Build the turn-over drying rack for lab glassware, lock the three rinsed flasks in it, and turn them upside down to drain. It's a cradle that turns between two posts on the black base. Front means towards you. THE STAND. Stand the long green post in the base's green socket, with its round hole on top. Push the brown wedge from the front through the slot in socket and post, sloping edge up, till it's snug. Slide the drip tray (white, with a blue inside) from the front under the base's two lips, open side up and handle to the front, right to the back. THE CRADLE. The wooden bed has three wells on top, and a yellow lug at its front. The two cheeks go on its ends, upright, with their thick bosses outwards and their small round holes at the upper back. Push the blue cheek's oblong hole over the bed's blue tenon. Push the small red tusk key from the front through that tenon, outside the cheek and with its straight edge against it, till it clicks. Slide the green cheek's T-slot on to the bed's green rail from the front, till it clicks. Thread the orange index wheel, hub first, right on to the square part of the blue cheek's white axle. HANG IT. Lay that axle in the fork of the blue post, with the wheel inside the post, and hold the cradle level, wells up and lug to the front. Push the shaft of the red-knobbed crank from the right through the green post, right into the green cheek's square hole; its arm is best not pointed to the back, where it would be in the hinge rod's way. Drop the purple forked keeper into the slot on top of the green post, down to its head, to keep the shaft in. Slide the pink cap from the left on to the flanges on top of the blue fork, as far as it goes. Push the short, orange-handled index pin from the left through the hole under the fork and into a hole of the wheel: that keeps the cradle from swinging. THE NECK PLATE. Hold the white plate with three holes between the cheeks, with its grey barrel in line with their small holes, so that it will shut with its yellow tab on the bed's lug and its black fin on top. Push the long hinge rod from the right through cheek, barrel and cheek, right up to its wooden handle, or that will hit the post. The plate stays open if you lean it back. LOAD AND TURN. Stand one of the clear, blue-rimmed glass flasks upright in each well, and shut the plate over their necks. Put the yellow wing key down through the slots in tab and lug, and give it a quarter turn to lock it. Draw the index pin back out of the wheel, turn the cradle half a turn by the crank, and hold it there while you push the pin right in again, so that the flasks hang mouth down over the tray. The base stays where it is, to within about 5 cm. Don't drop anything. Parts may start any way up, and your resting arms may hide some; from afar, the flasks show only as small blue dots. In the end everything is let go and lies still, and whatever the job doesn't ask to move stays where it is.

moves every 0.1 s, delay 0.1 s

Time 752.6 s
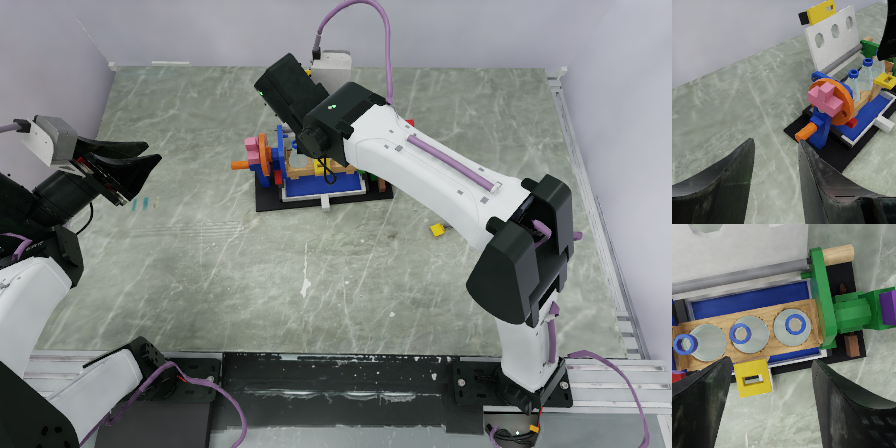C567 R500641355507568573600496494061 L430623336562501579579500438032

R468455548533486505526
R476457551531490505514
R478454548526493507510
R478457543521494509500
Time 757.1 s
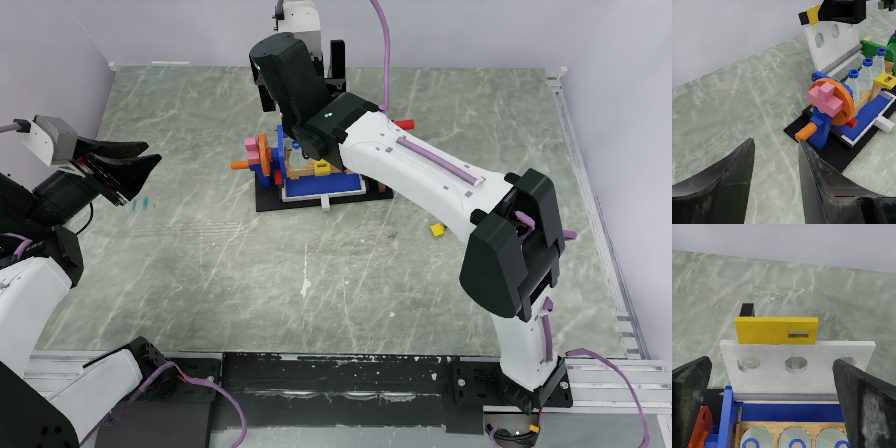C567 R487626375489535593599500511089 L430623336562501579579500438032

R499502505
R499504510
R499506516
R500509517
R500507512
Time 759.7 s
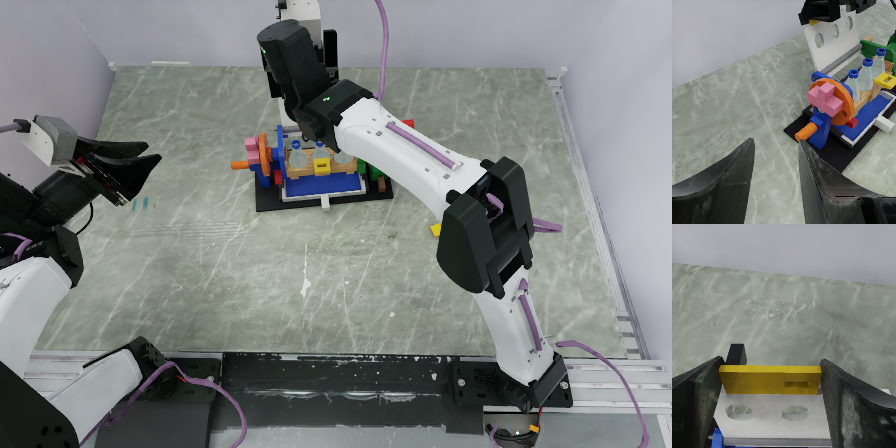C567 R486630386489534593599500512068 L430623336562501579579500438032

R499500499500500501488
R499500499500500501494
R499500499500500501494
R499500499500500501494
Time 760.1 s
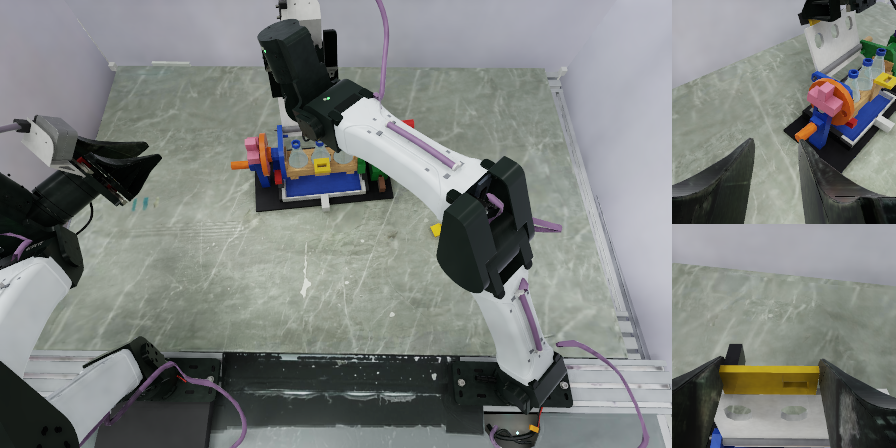C567 R487630386489534593599500512067 L430623336562501579579500438032

R499500499500500501504
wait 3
R500500488498500500500
R501500476497500499500
R503499470496501498500
R507497468495501498500
R508497465494501497500
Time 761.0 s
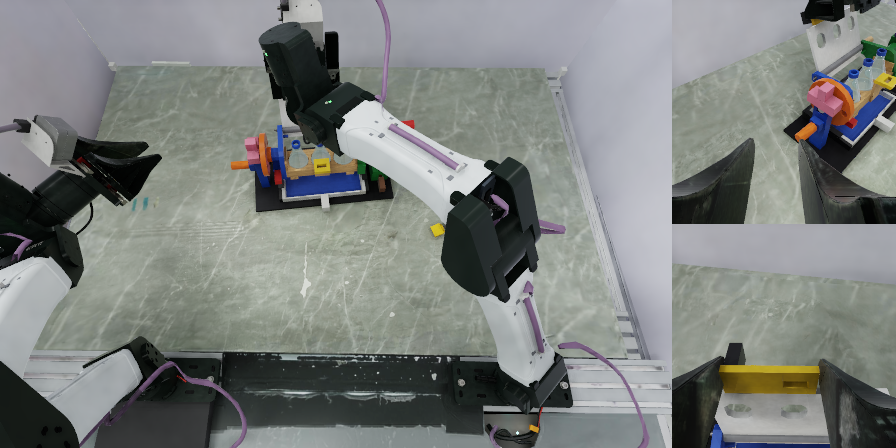C567 R487629384489534593599501511067 L430623336562501579579500438032

R508498464494501497500
R509500462494501497500
R509501462493501497500
R510504463493501497500
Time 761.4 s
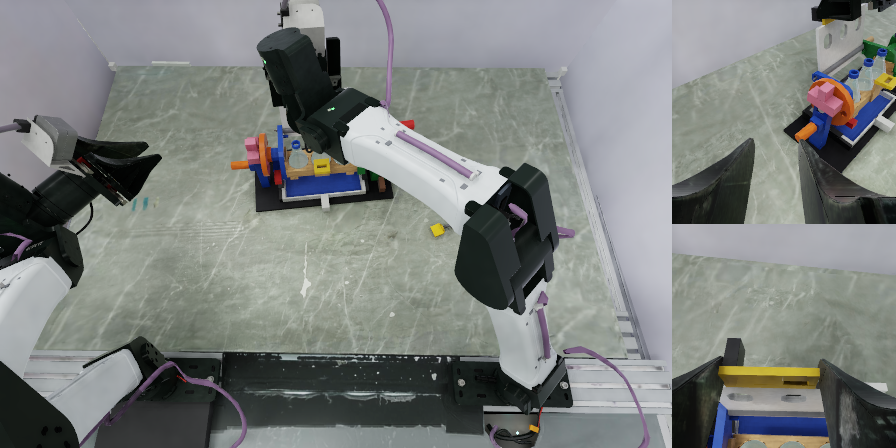C567 R488628378489535593599501512067 L430623336562501579579500438032

R510505464493502497500
R510507464494502497500
R511509464494502497500
R510510465494502498500
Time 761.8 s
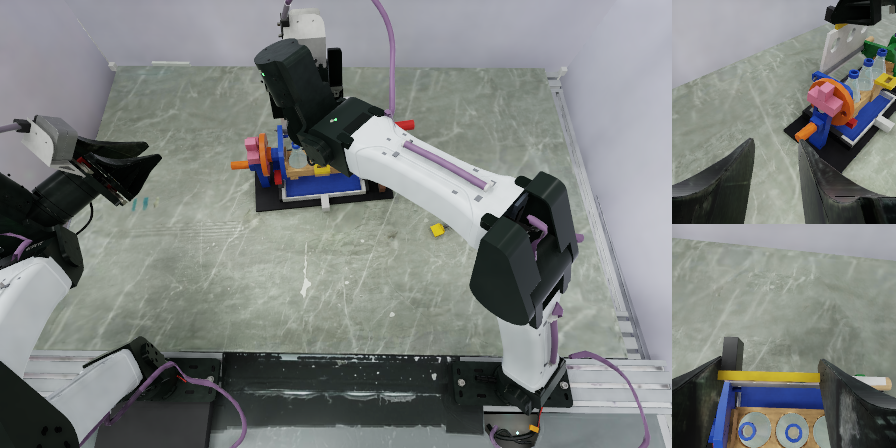C567 R488627371488538592599500512067 L430623336562501579579500438032

R510510467495502499500
R509510470496502500500
R508509471496502501500
R507511473496502501500
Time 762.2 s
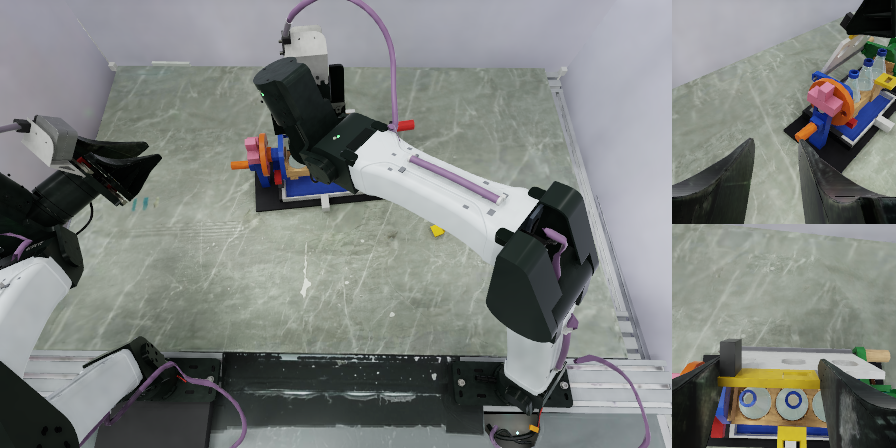C567 R489629364488540591599500513067 L430623336562501579579500438032

R506511475496501501500
R505511478496501501500
R505511481496501500500
R505511484496501500500
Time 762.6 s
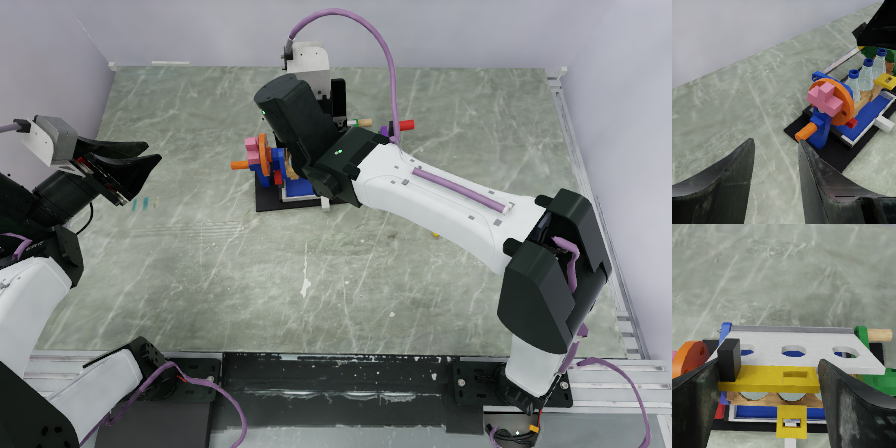C567 R490632360488542590599500513067 L430623336562501579579500438032

R506512485496501500500
R506513485496501500500
R507514485496502499500
R507515486496502499500
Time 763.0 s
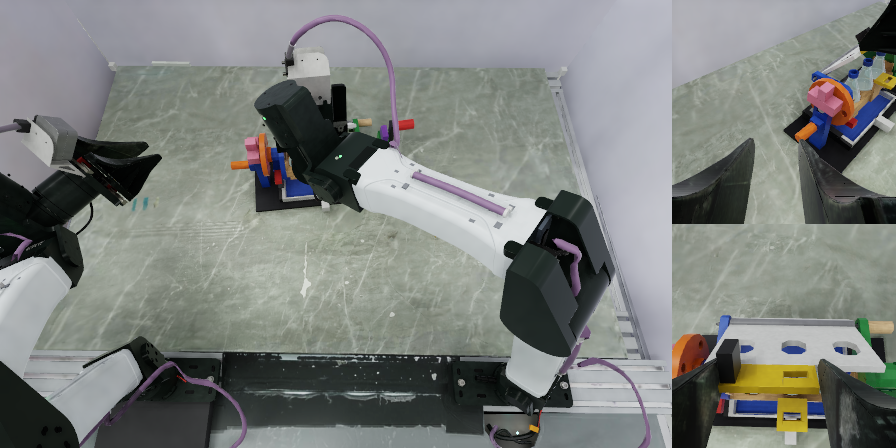C567 R490633358488542590599500513067 L430623336562501579579500438032

R507514487496502499500
R507513488496501499500
R506511489496501499500
R506510490496501499500
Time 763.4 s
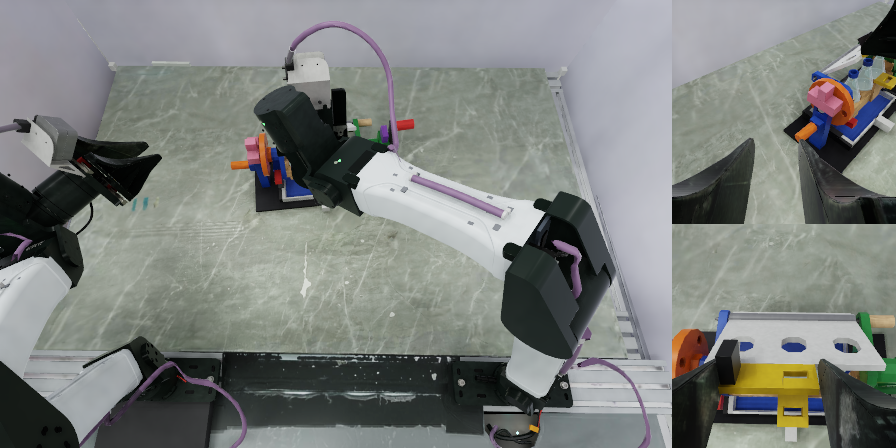C567 R490634357489542590599500512067 L430623336562501579579500438032

R506509491496501499500
R506510491496501499500
R506510491496501499500
R506510491496501499500
R506509491496501499500
R506509491496501499500
R506510491496501499500
R506510491496501499500
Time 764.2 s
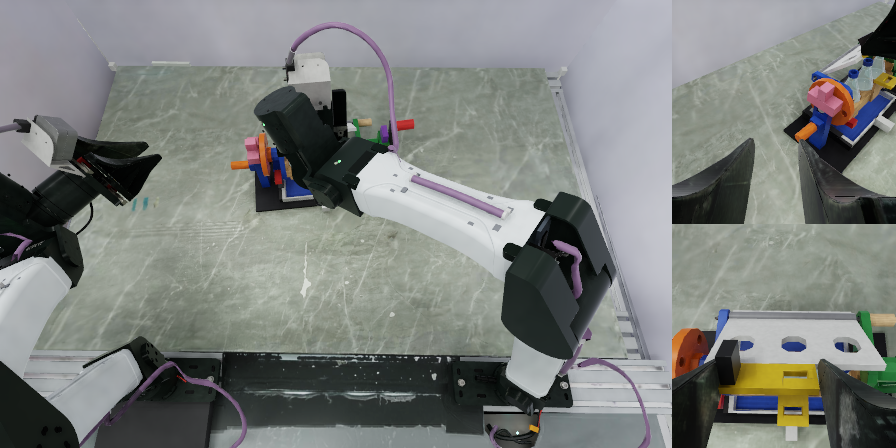C567 R490634357489542590599501512067 L430623336562501579579500438032

R506509491496501499500
R506509491496501498500
R506509491496501498500
R506509492496501498500
R506509492496501499500
R506509492497501499500
R506509492497500498500
R506508492497500498500
R506508493497501499500
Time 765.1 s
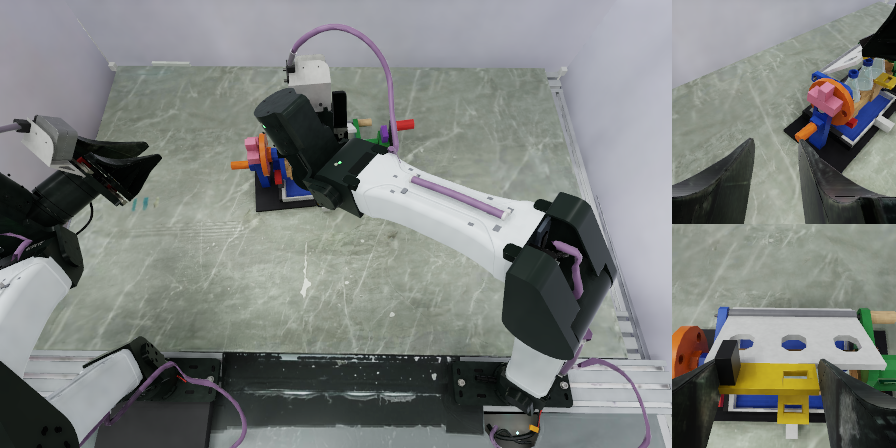C567 R490635357489543590599501512067 L430623336562501579579500438032

R505507493497501499500
R505507493497500499500
R505507493497500499500
R506507493497500499500
R505507493497500499500
R505506493497500499500
R504506493497500499500
R504506493497500499500
R504508491499500499500
R505509490500500499500
R505511490502500500500
R505511491503501500500
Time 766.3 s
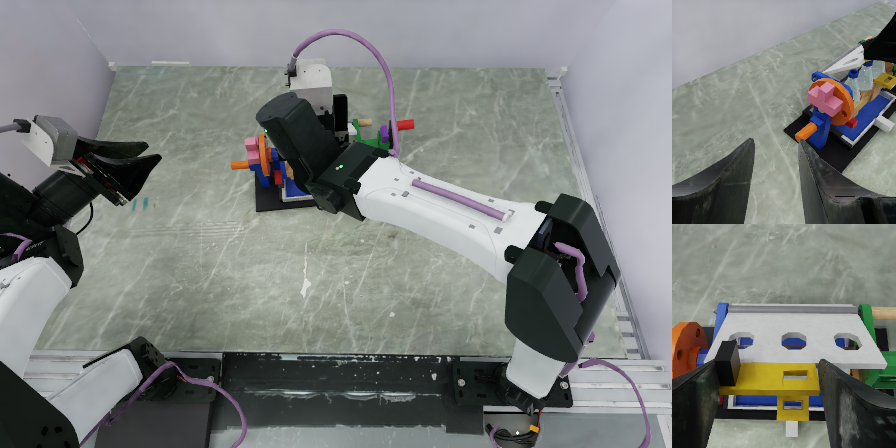C567 R491636356489542590599501512067 L430623336562501579579500438032

R505510492504501500500
R504509493505501500500
R504509493505501500500
R503509493505500500500
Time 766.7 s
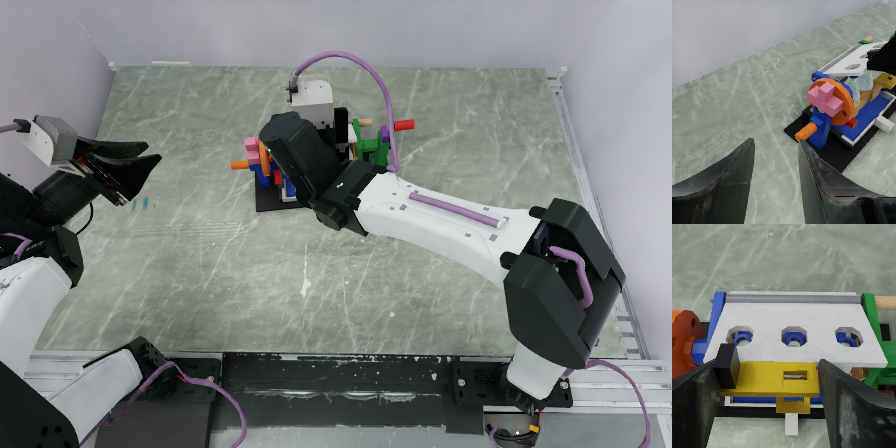C567 R491639353489539591599501512067 L430623336562501579579500438032

R503508494504500500500
R503508494504500501500
R503507494504500501500
R503508494505500501500
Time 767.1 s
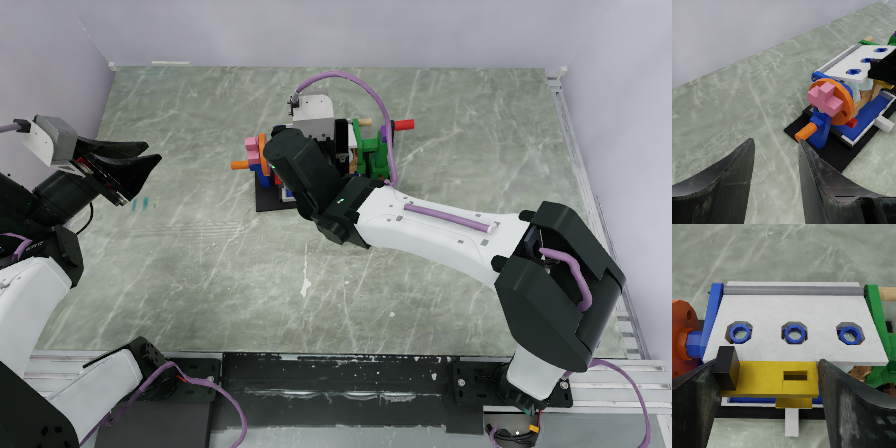C567 R491642352489536593599501512067 L430623336562501579579500438032

R503508495505500500500
R503507496505501500500
R502505497503501500500
R503507497503501500500
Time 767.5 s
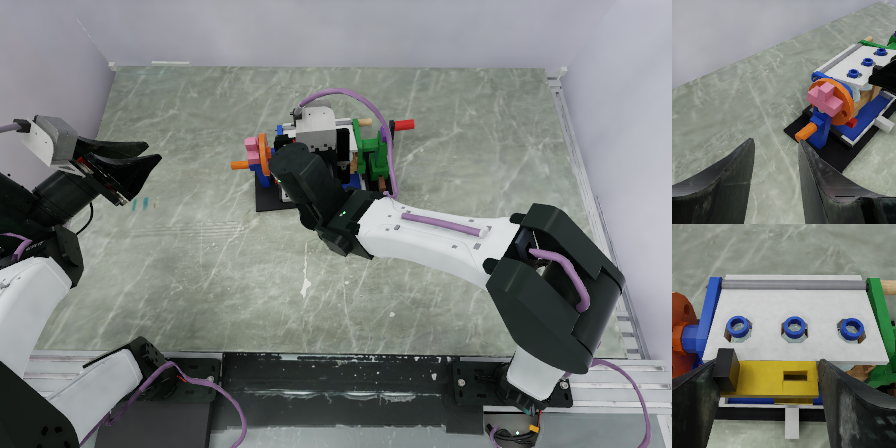C567 R491645351488532594599502512067 L430623336562501579579500438032

R503509498503501499500
R503509498503501499500
R503511498503501499500
R503513498503501499500
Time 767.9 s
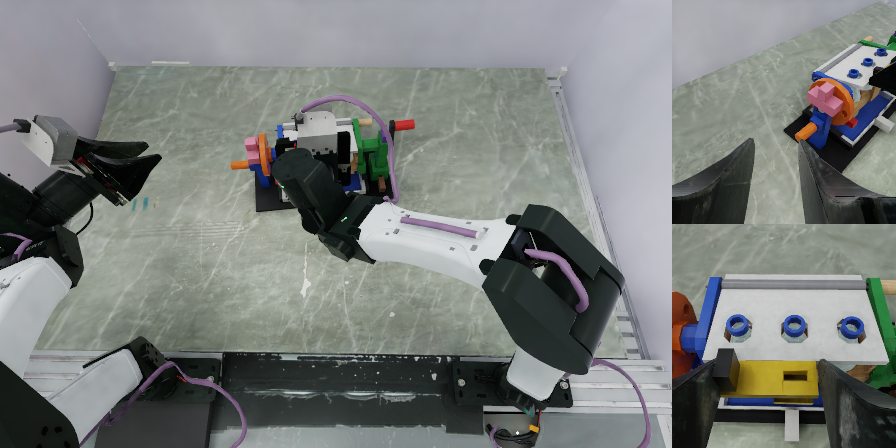C567 R492645350488529595599502512067 L430623336562501579579500438032

R502513498
R502512499
R502511499
R502511499
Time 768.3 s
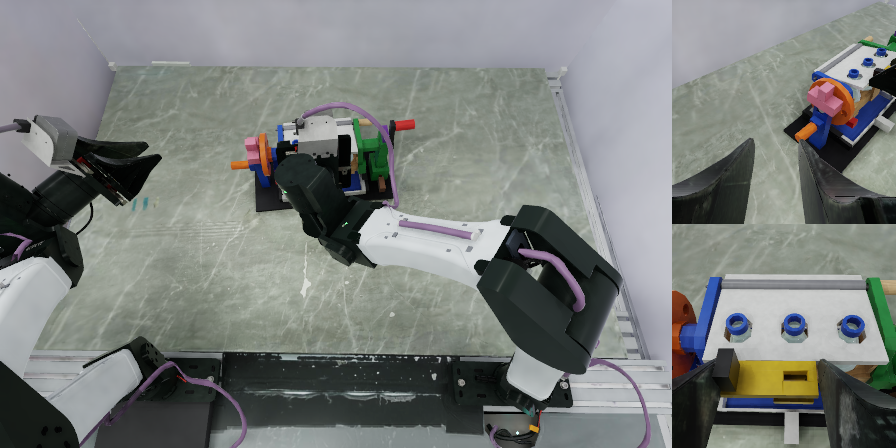C567 R492646350488527596599502512067 L430623336562501579579500438032

R502511499
R502511499
R502510499
R502509498
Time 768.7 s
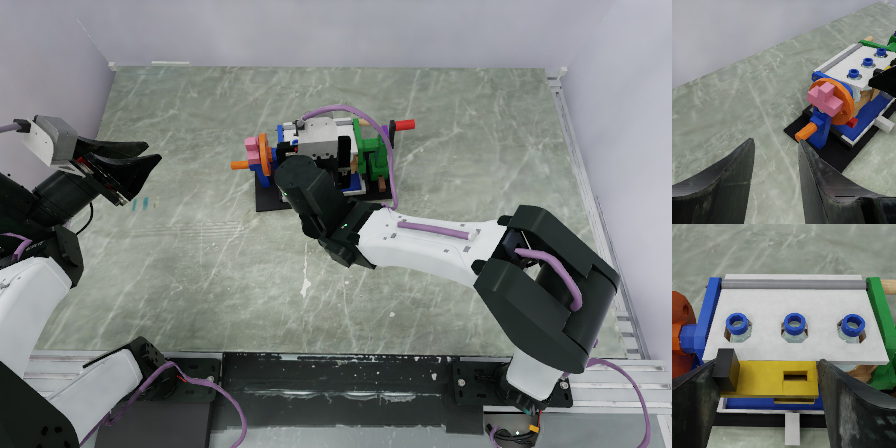C567 R492646350488526596599502512067 L430623336562501579579500438032

R502508498
R501506498
R502505499
R501504499
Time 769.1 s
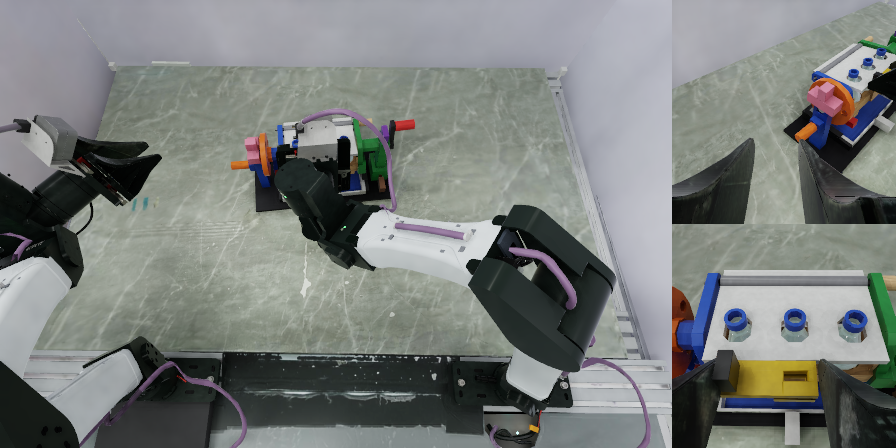C567 R492647350488526596599502512067 L430623336562501579579500438032

R502503499
R501503499
R501503499
R501503499
R501503499
R501503499
R501503499
R501502498
R501502499
R501502499
R501502499
R501502499
R501502499
R501502499
R501502499
R501502499
R501502499
R501502499
R501502499499500499523
R501501499499500499523
R500499500500500500519
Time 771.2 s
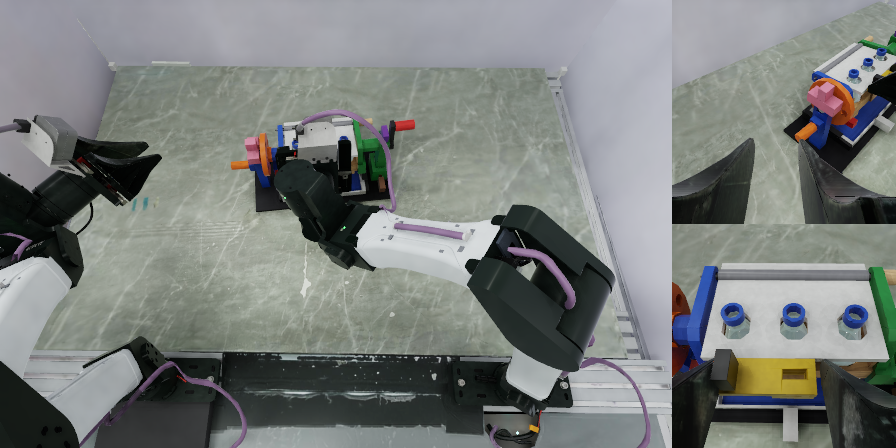C567 R492649349489528595599500512079 L430623336562501579579500438032

R497493502
R496491503503500503500
R496490503503500503500
R496489503504500504500
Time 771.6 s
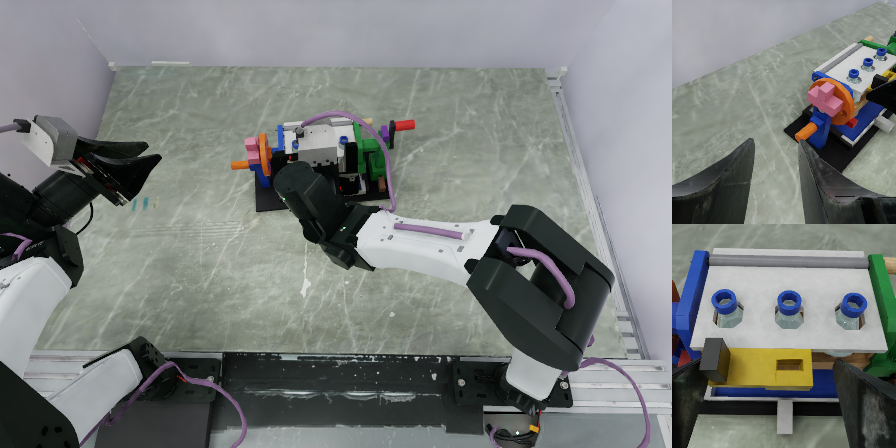C567 R493651349489530595599498512089 L430623336562501579579500438032

R493466506506500507500
R490444508508500510500
R490433508508500510500
R490422507508500510500
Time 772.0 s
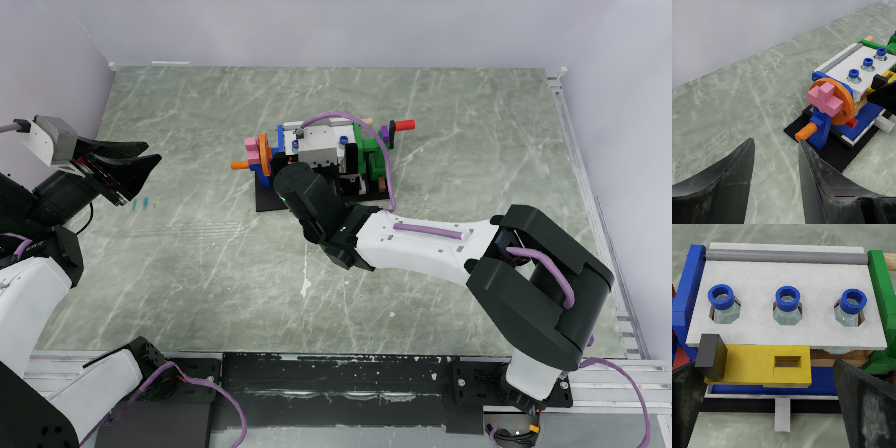C567 R493651349490532594599497512089 L430623336562501579579500438032

R498418507507496508494
R507421506505493504494
R525446497498484493488
R540469492492477483489
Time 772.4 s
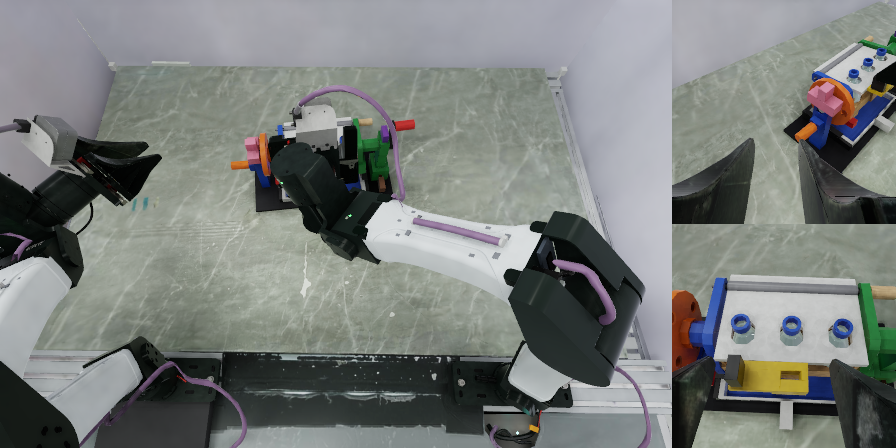C567 R493639348486532594599498516083 L430623336562501579579500438032

R549483487489470476488
R551494481487465472488
R544492481488461471488
R539486483490459472488
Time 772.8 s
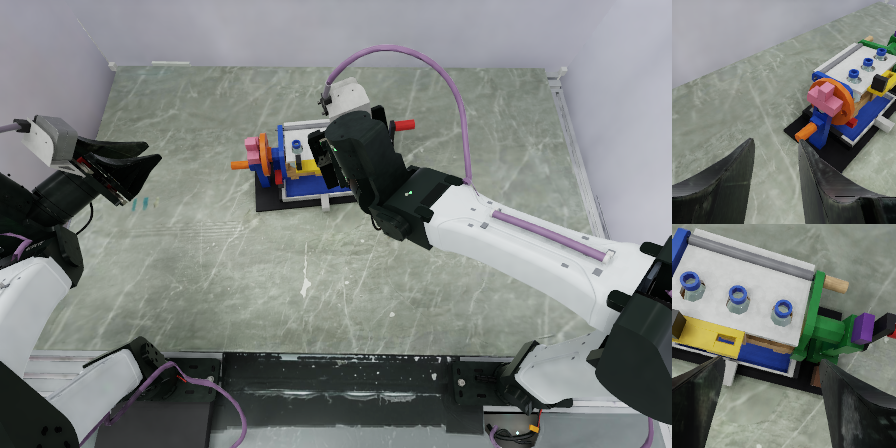C567 R509637345475550583591483538067 L430623336562501579579500438032

R539489482490458473488
R540490483490457473488
R540495485489457473488
R541502485488456473488
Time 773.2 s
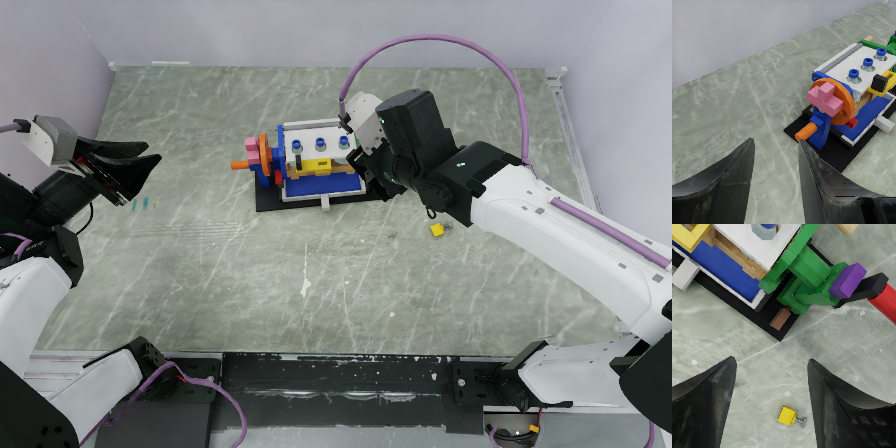C567 R524643339469574559566472570050 L430623336562501579579500438032

R542506485488456473488
R544511486487456472492
R547515488487457471500
R550515490488457471500
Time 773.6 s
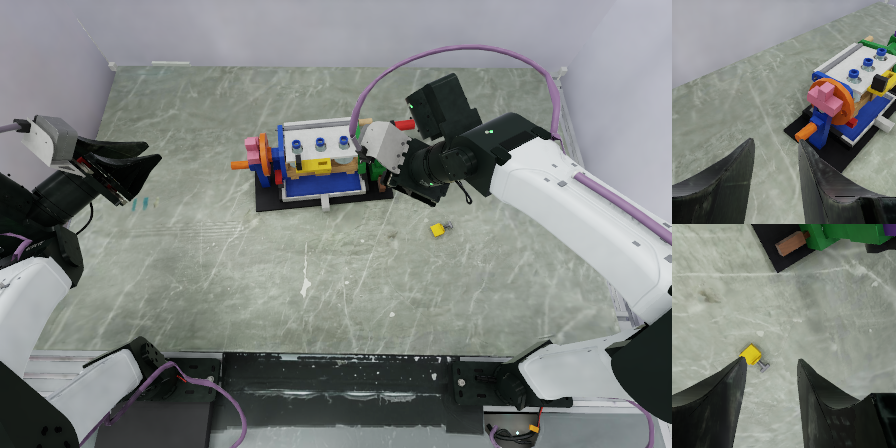C567 R539649332475591532530476592037 L430623336562501579579500438032

R549521488487459473500
R549526486485461474500
R540528493490465478500
R533530499493469481500
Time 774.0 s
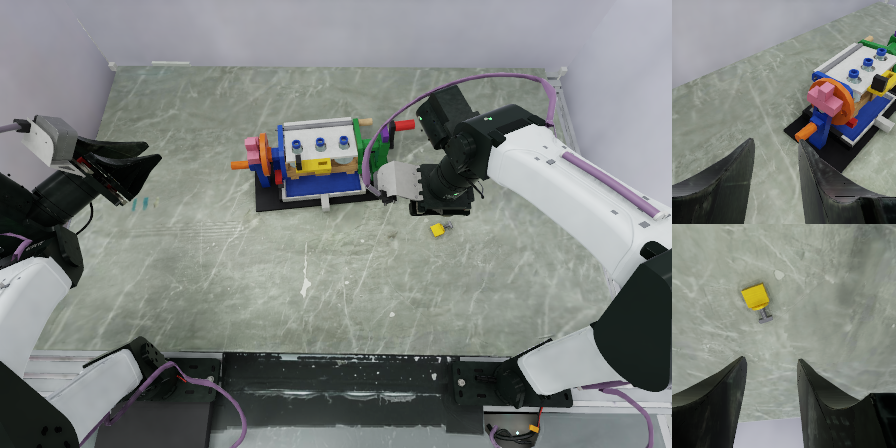C567 R554658326493599509493491599037 L430623336562501579579500438032

R520526506498477488500
R510521512501483493500
R504518514503489497500
R501516514504492500500
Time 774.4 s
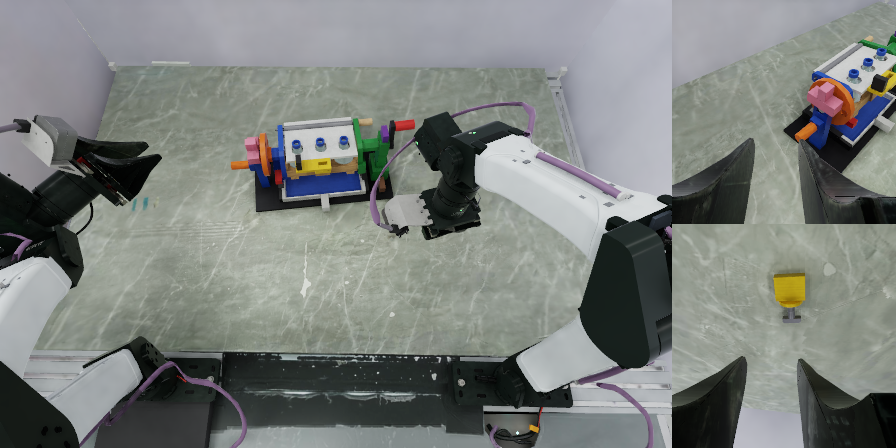C567 R560667322505600498474504596037 L430623336562501579579500438032

R500509514505494501500
R500504514505495501500
R499499515505496501500
R499498514505496501500
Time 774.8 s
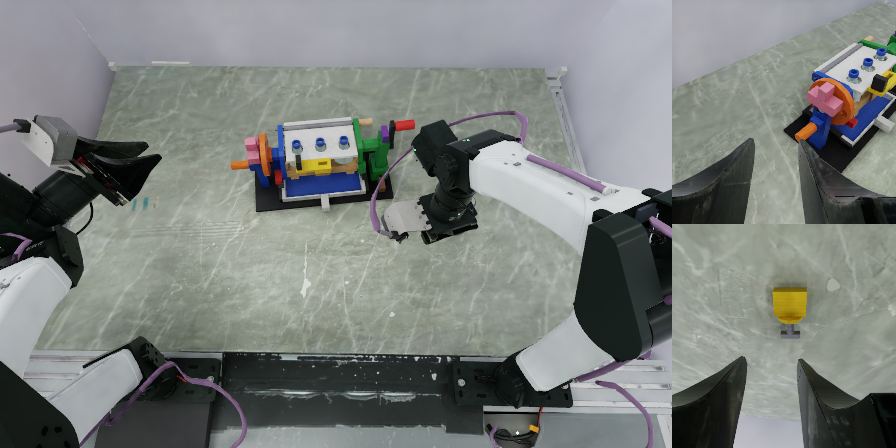C567 R560671322506600497470504595037 L430623336562501579579500438032

R500498513505497501500
R500497513505497501500
R500497513505497501500
R500497513505497501500
R500497512505497501500
R500497512505497501500
R500497512505497501500
R500497512505497501500
R500497512504497501500
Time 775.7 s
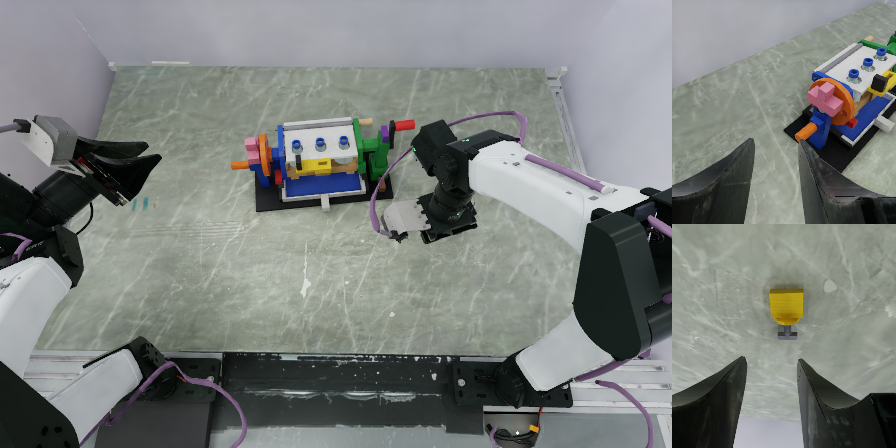C567 R560671322505600498470504595037 L430623336562501579579500438032

R500497511504497501500
R500497508503498501500
R499497507503498501500
R499497506
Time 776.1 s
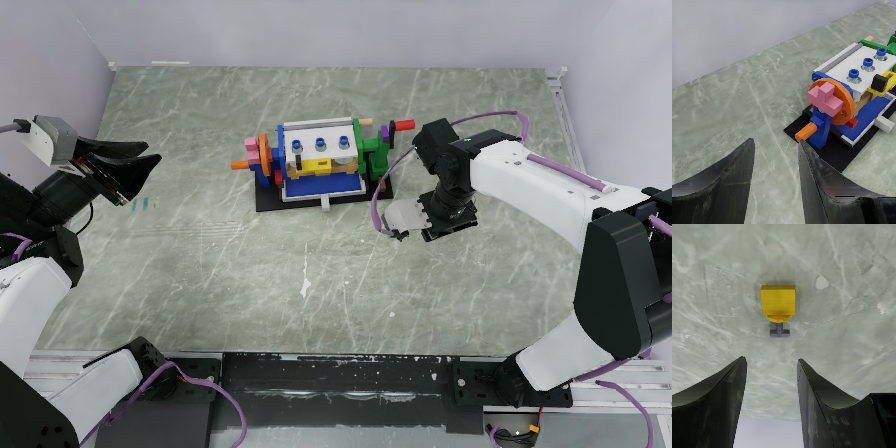C567 R560671324505600500469502595037 L430623336562501579579500438032

R499497505
R500497505
R500497504
R500497504
R500497504
R500497504
R500497504
R500497503
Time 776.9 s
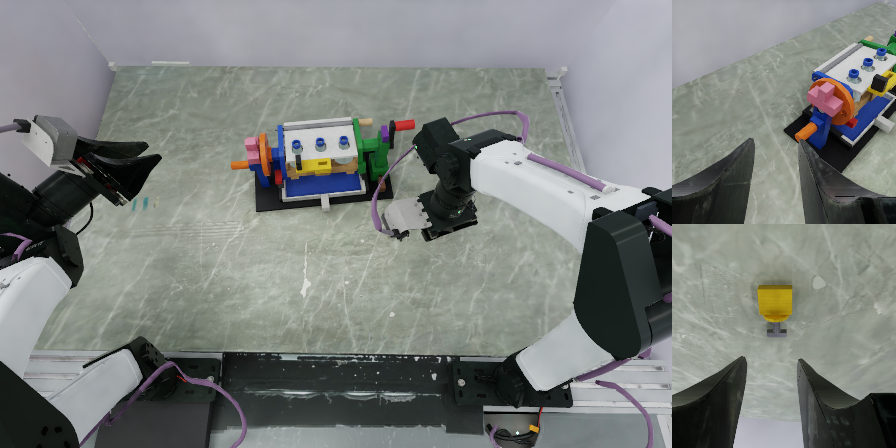C567 R560671324505600500468501595037 L430623336562501579579500438032

R500497503
R499497502
R499497501
R499497501
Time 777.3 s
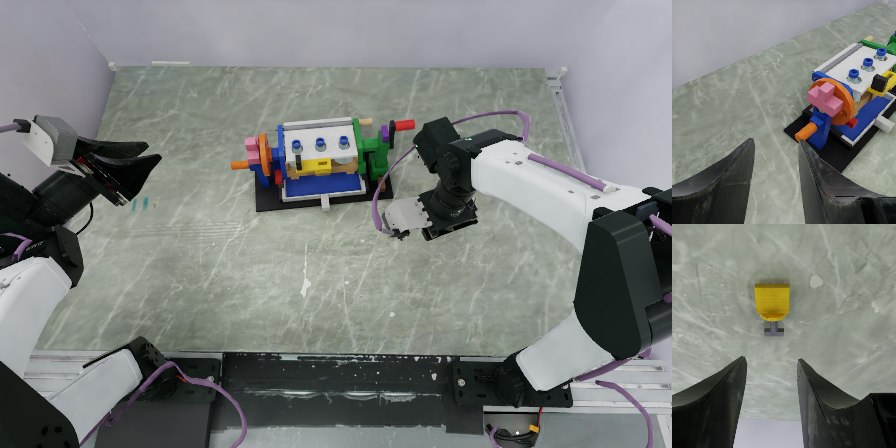C567 R561671325505600501467501595037 L430623336562501579579500438032

R499497501
R500504501
R501510502
R501510501
R501511502500499501500
R501512503
R501514503
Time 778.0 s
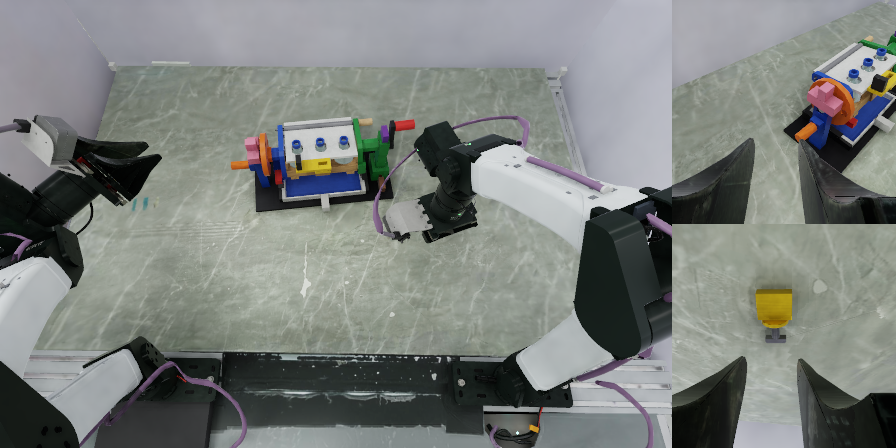C567 R561673325504600502467500594037 L430623336562501579579500438032

R501514501
R500514500
R500513500
R500511500
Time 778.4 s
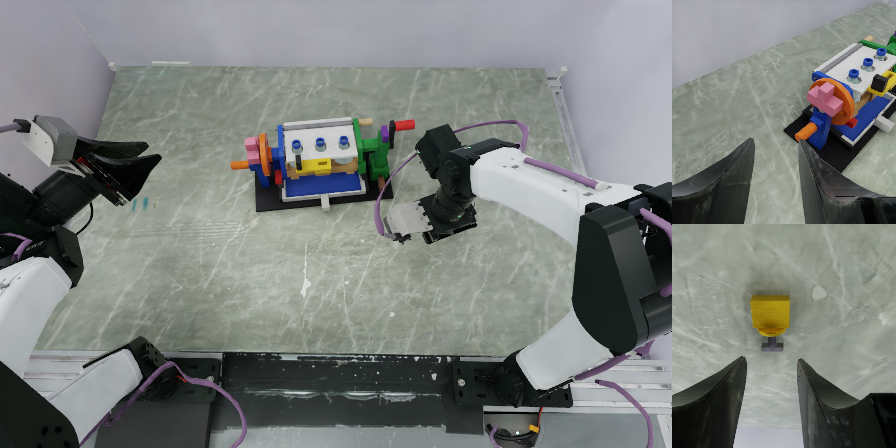C567 R562676325504600502467499594037 L430623336562501579579500438032

R500512500
R500512500
R500511499
R500509499
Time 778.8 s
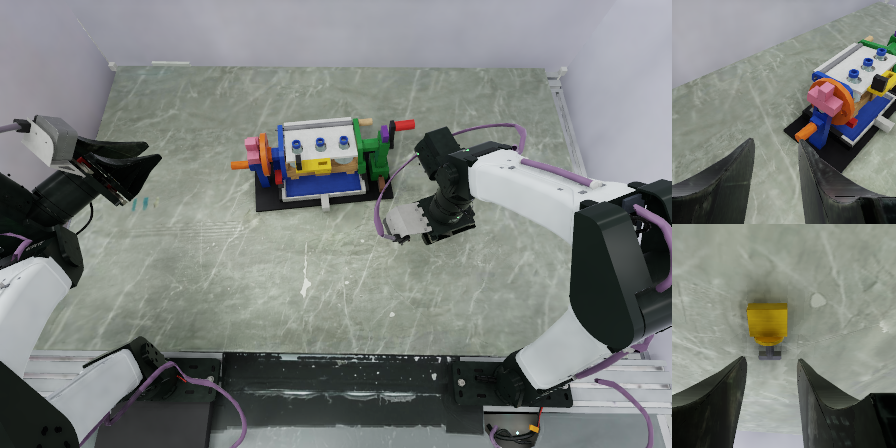C567 R562678326504600503466499594037 L430623336562501579579500438032

R500507499
R499505499
R500505499
R500505498
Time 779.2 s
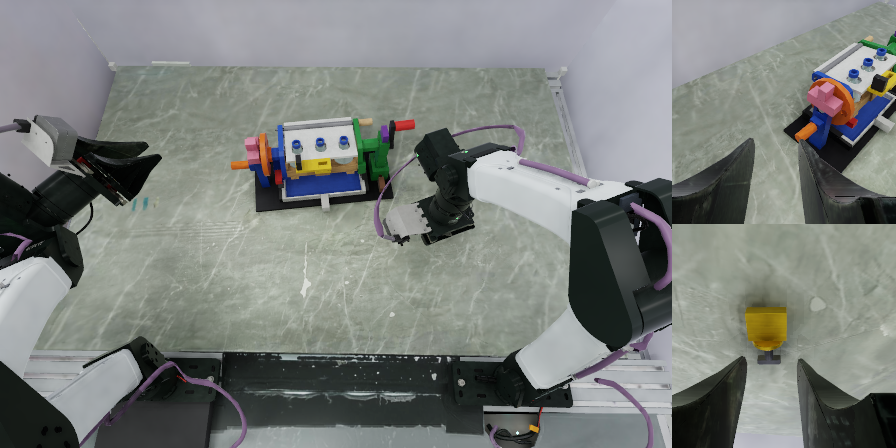C567 R562678326504600503466499594037 L430623336562501579579500438032

R500505498
R500505498
R500505498
R500505498
R500505498
R500504499
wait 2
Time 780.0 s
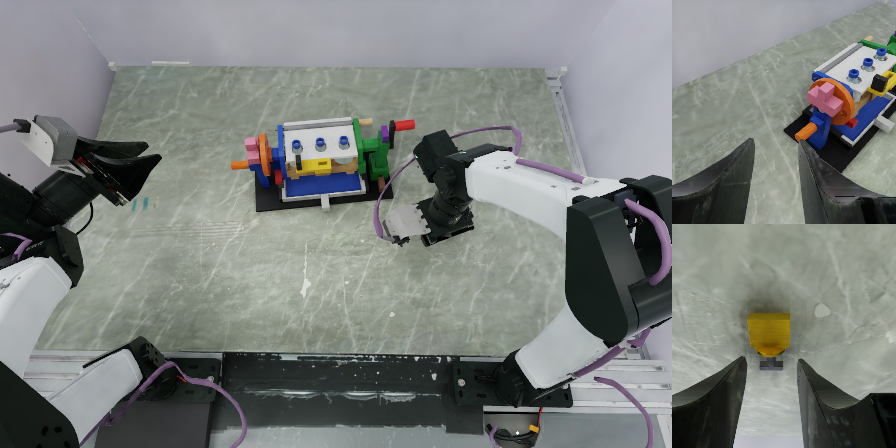C567 R562680325505600501466500594037 L430623336562501579579500438032

hold
R499500500499500501463
R499500499499500501463
R499500500499500501476
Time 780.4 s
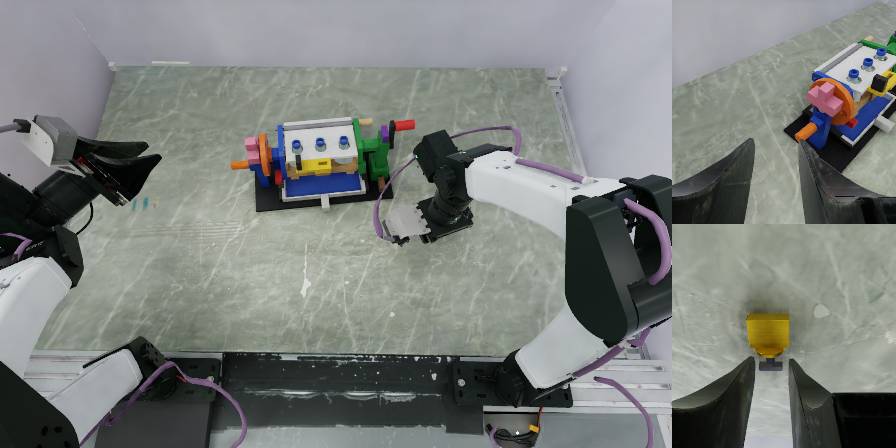C567 R562680326505600501466500594020 L430623336562501579579500438032

R499500500500500501485
R499500501500500501485
R499500501500500501485
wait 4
R498483503501500501490 L504496499500500501500
R497467507503500501490 L509492498500500503500
R495456506503501503490 L516489496495501503500
R492447505504501504490 L521486495491501504500
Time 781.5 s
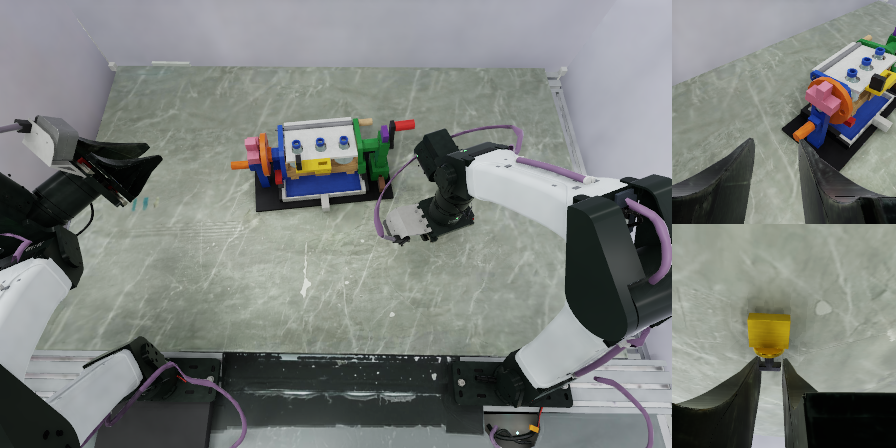C567 R562678326505600501467501594015 L431623336562502578578499438032

R476441501505506512490 L527485494484502504500
R461440496504510519490 L531490492478502503500
R440440499506516530490 L542498489467503502500
R424440502508521539490 L549504486458503501500
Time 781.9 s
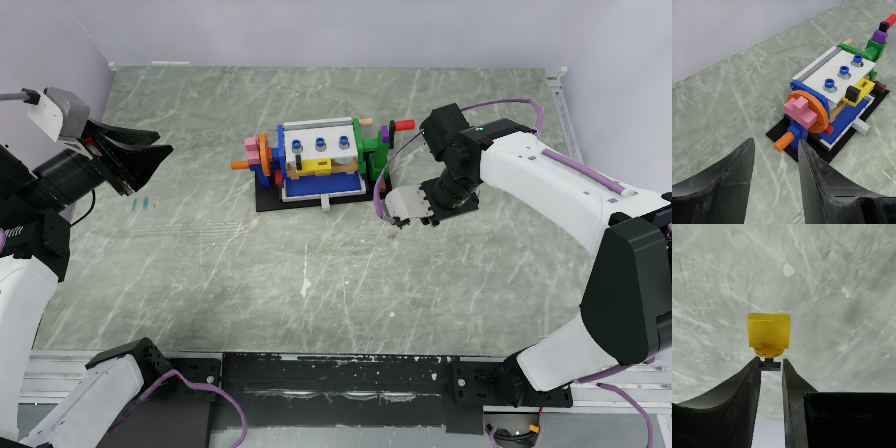C567 R557665329495600506471493596015 L440614335565511575576497435032

R416449497506524544490 L555505485454503502500
R414457493504527546490 L555507484453502504500
R410456497505528549490 L549513485458500504500
R409456500506529551490 L543514488463499504500
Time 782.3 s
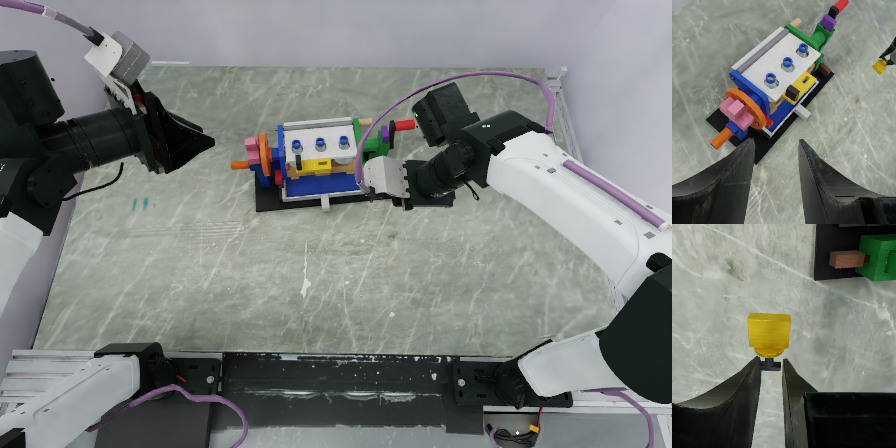C567 R537654328465592516496481598015 L459609333571537560570477432032

R408452507508530552490 L532516495475498503500
R408445514510532553490 L526513503485499501500
R407445519511532553490 L515511505492499501500
R408446521510533554490 L509507506496499501500
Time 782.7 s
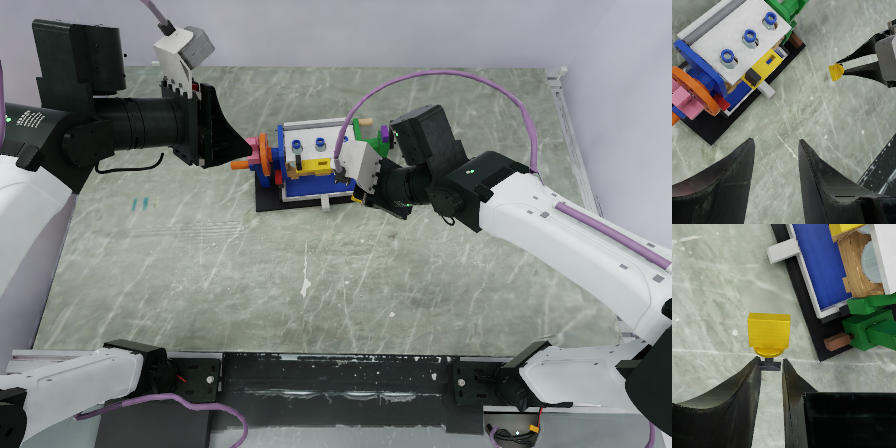C567 R514649326439572533529482594015 L471614331570553547569463438032

R416443523511532552490 L504501506
R423442523511530550490 L503497504
R435442523511527545490 L503494503
R446442521511524542490 L504493502
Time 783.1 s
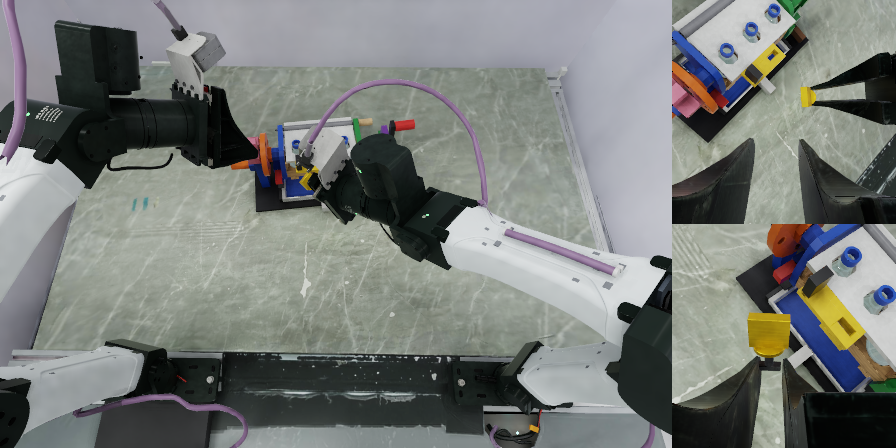C567 R491643329428545553556491583015 L471617332569556546571462440032

R463448520510520534490 L504493502
R476454520509517528490 L504493502
R487460516508513522490 L504493502
R490463511507508517490 L504493502
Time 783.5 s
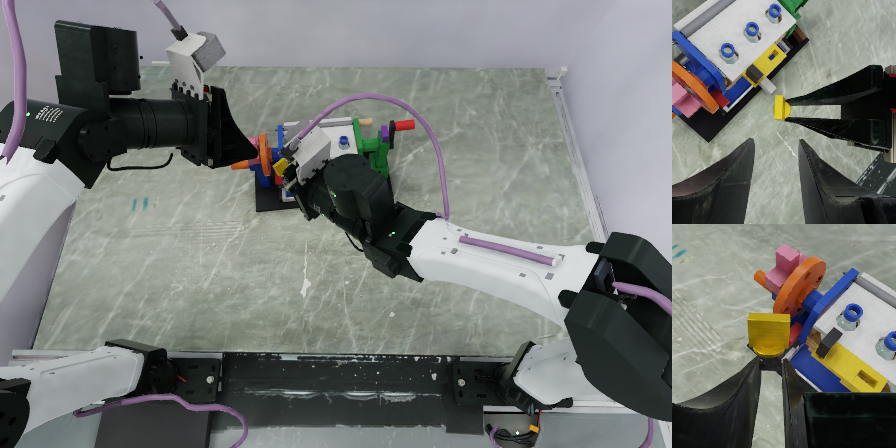C567 R481638333430526567569500572015 L471617332569556547571462440032

R492465507506505514490 L504494502
R493469505505504512490 L502497501
R493472503504503511490
R492473502504502510490
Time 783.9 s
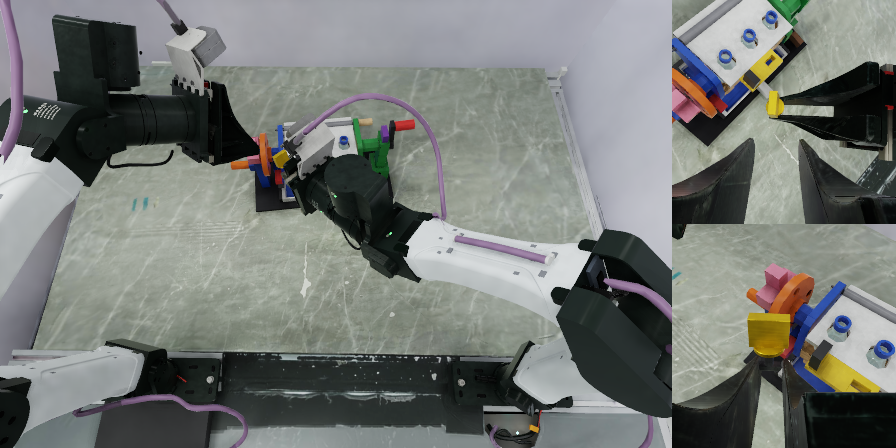C567 R481636335432522570572502569015 L472615333569555547570463440032

R492473502504502510490
R492473501504502510490
R492473501504502510490
R492473502504502510490
R492473502505501510490
R492473502505501510490
R492473501505501510490
R492474501504501509490
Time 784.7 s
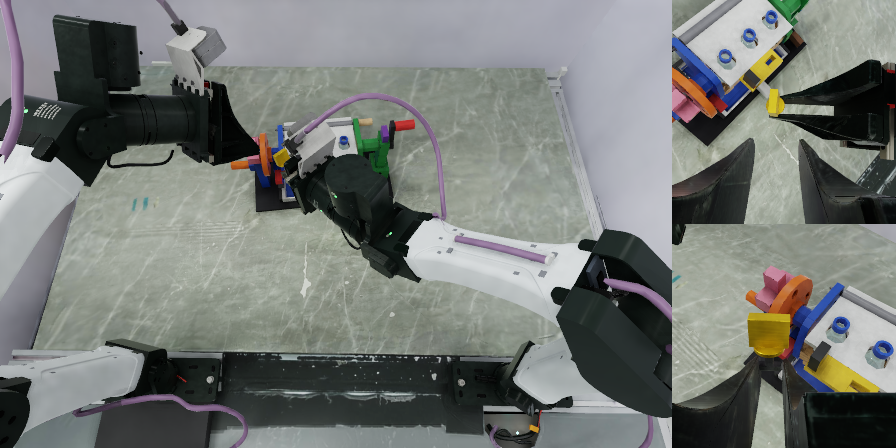C567 R481635335432521571573502569015 L472615333569555547570462440032

R492475500504501509490
R492475501504501509490
R492475500504501509490
R492475501504501509490
R492475500504501509490
R492475500504501509490
R492475500504501509490
R492475501504501509490
R492475501504501509490
R493476502504501508490
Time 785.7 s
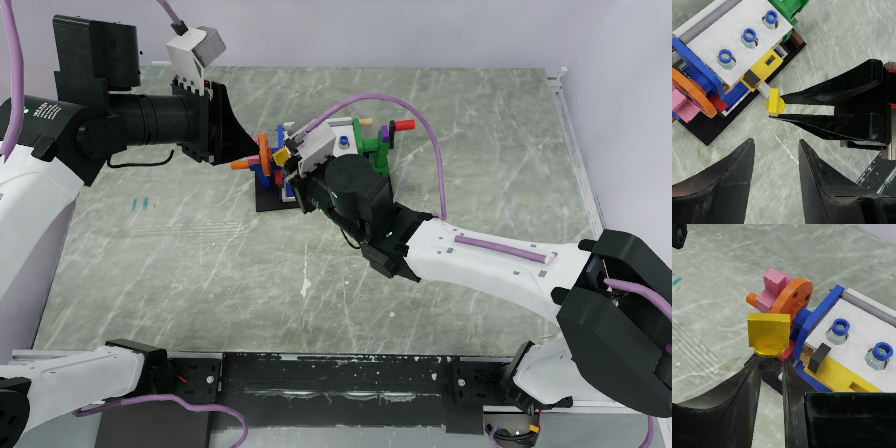C567 R481635335432520571573503569015 L472615333569555547570462440032

R494478502504501508490
R494478502504501507490
R494478502504501507490
R495479501503501507490
